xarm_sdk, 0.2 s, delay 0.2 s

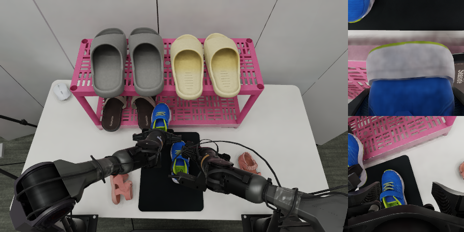R 234 -110 160, 53 2 -85, -27 -94 -20, 96. L 321 37 124, 63 -11 -77, 7 99 -8, 57. Camera 2 -3 866, 46 -1 -89, 0 -100 1
right.set_servo_cartesian([233.6, -109.5, 160.5, -167.0, -29.6, -22.5])
right.set_gripper_position(816)
left.set_servo_cartesian([321.2, 37.2, 123.9, -173.7, 39.0, 179.7])
left.set_gripper_position(488)

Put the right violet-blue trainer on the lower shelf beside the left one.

right.set_servo_cartesian([189.3, -81.4, 138.2, -173.5, -33.0, -12.2])
right.set_gripper_position(825)
left.set_servo_cartesian([379.8, 14.3, 140.0, -171.2, 39.1, 182.9])
left.set_gripper_position(145)
